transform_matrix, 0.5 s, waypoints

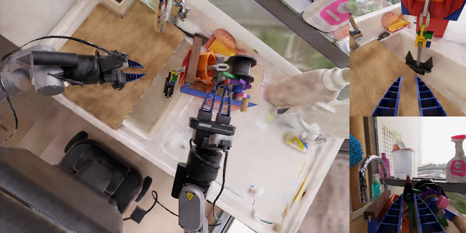R 449 -167 271, 88 40 25, 41 -91 0, 20. L 415 63 67, 63 -62 -47, -70 -71 0, 23. Camera 249 -71 743, 15 -8 -98, 56 -81 15
right matrix: -0.232 0.411 0.881 0.449 -0.104 -0.911 0.398 -0.167 0.967 0.001 0.255 0.271; gripper: 0.020
left matrix: 0.336 -0.699 0.631 0.415 -0.323 -0.715 -0.620 0.063 0.885 0.004 -0.466 0.067; gripper: 0.023

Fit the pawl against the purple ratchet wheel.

right matrix: -0.233 0.411 0.882 0.458 -0.104 -0.912 0.397 -0.162 0.967 0.001 0.255 0.271; gripper: 0.000
left matrix: 0.336 -0.699 0.631 0.415 -0.324 -0.715 -0.620 0.064 0.885 0.004 -0.466 0.067
